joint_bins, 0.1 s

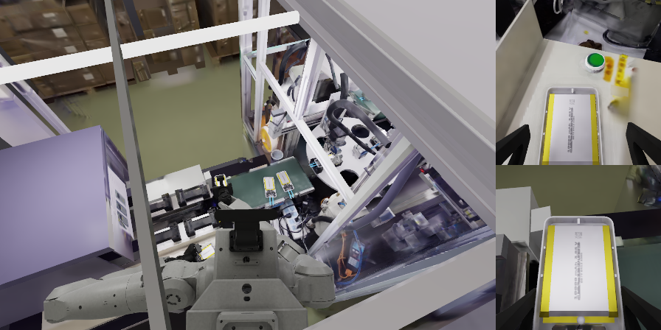R joints -20 -6 51 87 -47 -35 -47, 600 157 261, 75 20 -63, 26 -97 0, 68. L joints -36 77 -31 -120 30 -5 1, 222 240 189, 44 -64 -63, -82 -57 0, 80. Camera -107 -3 1599, 54 0 -84, 1 -100 0

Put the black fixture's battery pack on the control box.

134 129 118 131 133 125 128 141 128 128 128 128 128 128 128 230
